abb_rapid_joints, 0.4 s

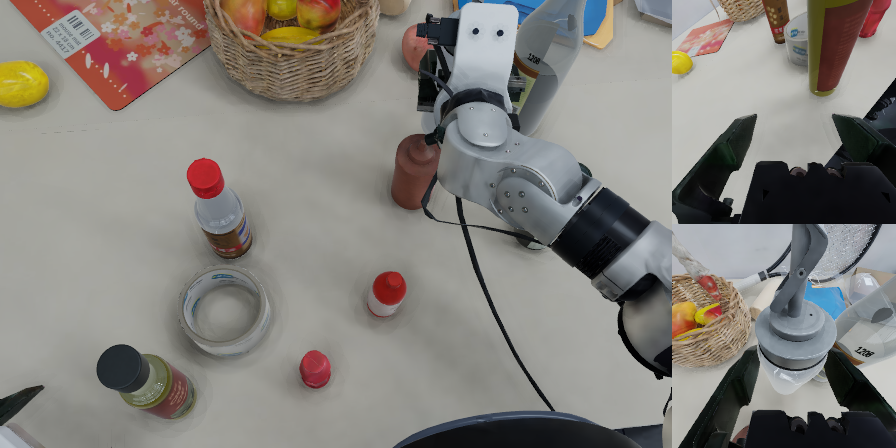R joints -78 -34 55 27 91 15 -55, 475 -115 135, 87 -20 -45, -22 -98 0, 60. L joints 27 47 38 -3 -20 -7 -65, 178 292 54, 65 -48 -59, -70 -68 -22, 82. Camera 99 58 668, 37 -4 -93, -12 -99 0
T_ROB_R: MoveAbsJ [-78.1,-34.2,54.9,27.0,91.2,14.6,-54.6], vmax, fine, tool0;
T_ROB_R: g_MoveTo 59.6;
T_ROB_L: MoveAbsJ [26.6,46.7,38.4,-2.6,-19.8,-7.0,-65.5], vmax, fine, tool0;
T_ROB_L: g_MoveTo 81.8;

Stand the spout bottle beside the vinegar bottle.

T_ROB_R: MoveAbsJ [-76.4,-33.2,55.8,29.0,88.8,12.0,-53.0], vmax, fine, tool0;
T_ROB_R: g_MoveTo 49.1;
